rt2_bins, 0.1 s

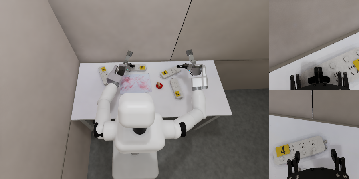R 634 -409 160, 69 16 -71, 24 -97 0, 72. L 726 55 53, 71 -28 -65, -37 -93 0, 0. Camera -179 31 1250, 46 -1 -89, -1 -100 1

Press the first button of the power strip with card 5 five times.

0 128 128 128 128 128 128 0 127 129 138 128 127 130 114
